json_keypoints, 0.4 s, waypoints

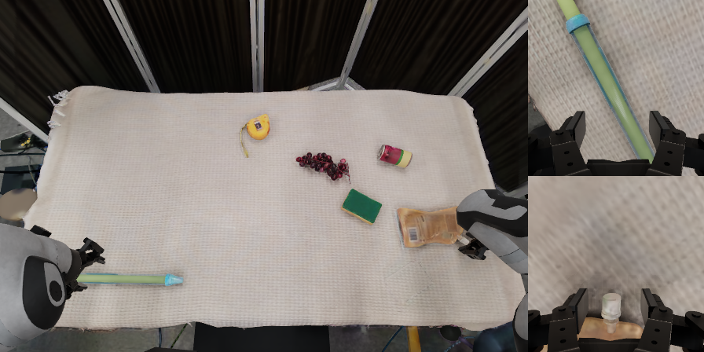R 433 -577 25, -2 -1 -100, -84 54 1, 46. L 263 396 117, -2 1 -100, 92 -39 -2, 56. Camera 232 -10 867, 39 2 -92, 8 -100 1
{"right": {"points": [435.5, -575.2, 144.5, 461.1, -594.5, 24.3, 405.7, -559.3, 24.8]}, "left": {"points": [264.9, 395.1, 237.4, 297.7, 381.3, 116.7, 227.9, 410.4, 118.1]}}

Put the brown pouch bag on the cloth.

{"right": {"points": [436.4, -576.0, 145.2, 447.3, -583.1, 25.2, 425.5, -569.5, 25.2]}, "left": {"points": [285.8, 378.4, 266.0, 312.0, 351.2, 145.9, 259.7, 406.2, 146.1]}}
